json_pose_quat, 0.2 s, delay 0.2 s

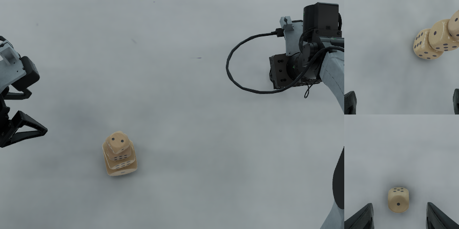R 430 -325 35, 25 4 -97, 14 -99 0, 50. L 309 178 150, 2 -69 -72, -84 -40 36, 92. Camera 48 7 972, 29 -9 -95, -2 -100 9
{"right": {"position": [0.430, -0.325, 0.035], "rotation": [0.011, -0.989, -0.072, -0.127], "gripper": 0.050}, "left": {"position": [0.309, 0.178, 0.150], "rotation": [0.324, 0.816, -0.441, 0.186], "gripper": 0.092}}

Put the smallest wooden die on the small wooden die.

{"right": {"position": [0.435, -0.324, 0.023], "rotation": [0.013, -0.989, -0.071, -0.130]}, "left": {"gripper": 0.093}}
